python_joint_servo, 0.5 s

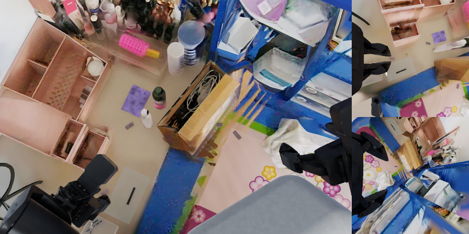R joints 30 -45 -24 -158 -122 63 -76, 260 -222 235, 53 10 -84, 16 -99 -2, 92. L joints 4 57 -26 -138 20 78 -24, 268 226 43, 14 -24 -96, -85 -52 0, 15. Camera 160 71 1138, 22 -6 -97, -26 -97 0
right.servo_j([0.519, -0.794, -0.418, -2.751, -2.128, 1.102, -1.330])
right.gripper.move(0.092)
left.servo_j([0.068, 1.000, -0.447, -2.416, 0.347, 1.361, -0.427])
left.gripper.move(0.015)

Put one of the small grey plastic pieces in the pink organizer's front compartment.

left.servo_j([-0.220, 1.031, -0.772, -2.367, 0.261, 1.405, -0.531])
left.gripper.move(0.014)
